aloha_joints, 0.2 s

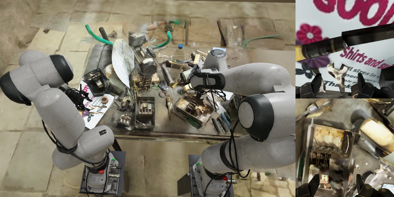R joints 17 -10 -11 -152 -4 142 -55, 415 -260 155, 1 0 -100, 90 -45 1, 68. L joints 33 20 3 -137 -38 128 -23, 365 454 30, 0 -57 -82, 100 0 1, 68. Camera -197 24 1115, 50 3 -86, 5 -100 -1
[0.575, 0.352, 0.057, -2.396, -0.664, 2.231, -0.397, 0.76, 0.289, -0.173, -0.187, -2.650, -0.062, 2.481, -0.964, 0.77]

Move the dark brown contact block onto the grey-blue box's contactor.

[0.560, 0.206, 0.070, -2.434, -0.583, 2.140, -0.466, 1.00, 0.295, -0.078, -0.191, -2.652, -0.030, 2.567, -0.983, 0.76]
